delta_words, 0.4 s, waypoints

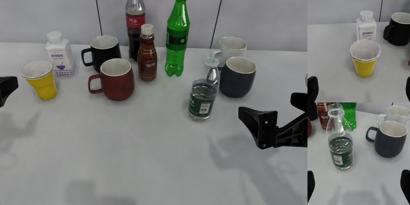R 202 245 246, -28 41 87, 95 -2 31, 100. L -310 246 306, 8 44 90, 100 0 -9, 100. Camera 398, 1 70 72, 100 -2 0

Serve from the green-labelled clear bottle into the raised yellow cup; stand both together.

R left 37 down 29 away 20 tipaway 2 ccw 5 tipleft 2 L right 10 down 37 away 37 tipaway 3 cw 1
